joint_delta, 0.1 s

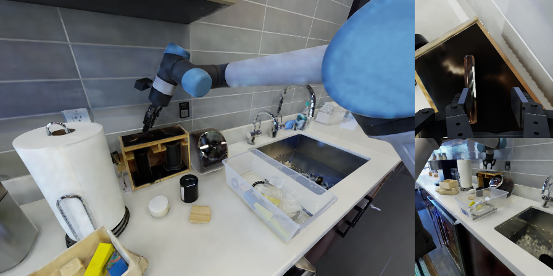R joints -173 -47 55 -118 -70 -43, 819 324 404, 28 38 -88, 81 -59 0, 40. Camera 232 462 636, 73 -52 -45, -58 -82 2

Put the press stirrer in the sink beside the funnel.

R509500496505500499500
